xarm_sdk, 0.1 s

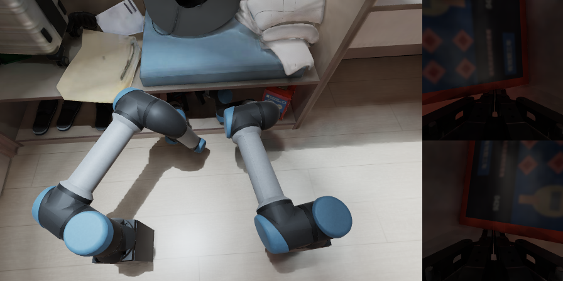R 858 58 55, 67 61 -43, 32 28 90, 1. L 792 200 53, 87 25 -43, -41 -11 -90, 1. Camera -108 -2 1175, 46 -2 -89, -6 -100 -1
right.set_servo_cartesian([857.8, 57.5, 54.9, 115.3, -0.4, 132.1])
right.set_gripper_position(12)
left.set_servo_cartesian([791.9, 199.8, 53.2, -115.4, 0.5, -74.1])
left.set_gripper_position(11)

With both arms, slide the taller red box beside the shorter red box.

right.set_servo_cartesian([844.9, 51.2, 60.9, 114.9, 0.1, 131.1])
right.set_gripper_position(4)
left.set_servo_cartesian([782.2, 188.5, 57.2, -115.0, 0.1, -75.8])
left.set_gripper_position(0)
